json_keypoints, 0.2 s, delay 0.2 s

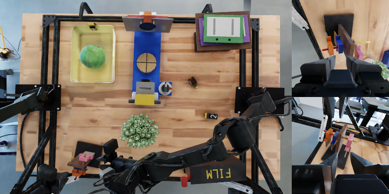R -244 173 137, -7 87 -49, 97 18 18, 24. L -291 292 164, 19 -30 -94, 96 -16 24, 19. Camera -14 -5 737, 3 2 -100, 2 -100 -2
{"right": {"points": [-236.0, 68.7, 195.5, -265.6, 169.2, 133.0, -223.1, 177.0, 140.9]}, "left": {"points": [-313.4, 327.3, 276.3, -272.2, 288.6, 168.7, -309.4, 294.8, 159.2]}}

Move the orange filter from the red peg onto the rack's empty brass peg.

{"right": {"points": [-244.6, 68.6, 192.2, -271.9, 170.1, 130.2, -228.7, 177.1, 138.7]}, "left": {"points": [-322.5, 334.0, 269.1, -281.3, 294.3, 161.9, -317.2, 300.2, 152.5]}}
